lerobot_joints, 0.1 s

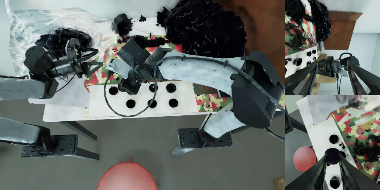R joints 52 89 59 -32 -12 -11, 202 3 109, 12 49 -86, 92 -39 -9, 33. L joints -13 86 22 62 61 -90, 279 95 190, 27 -96 -2, 4 0 100, 73. Camera -103 -55 719, 39 -2 -92, -5 -100 0
{"right_j1.pos": 52.1, "right_j2.pos": 89.1, "right_j3.pos": 59.1, "right_j4.pos": -31.8, "right_j5.pos": -11.9, "right_j6.pos": -11.0, "right_grip.pos": 34, "left_j1.pos": -12.8, "left_j2.pos": 86.5, "left_j3.pos": 22.3, "left_j4.pos": 62.2, "left_j5.pos": 61.2, "left_j6.pos": -90.5, "left_grip.pos": 74}

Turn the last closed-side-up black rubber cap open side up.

{"right_j1.pos": 45.0, "right_j2.pos": 82.4, "right_j3.pos": 51.6, "right_j4.pos": -21.3, "right_j5.pos": -22.2, "right_j6.pos": -18.7, "right_grip.pos": 30, "left_j1.pos": -17.9, "left_j2.pos": 93.5, "left_j3.pos": 23.1, "left_j4.pos": 69.3, "left_j5.pos": 60.0, "left_j6.pos": -90.1, "left_grip.pos": 75}
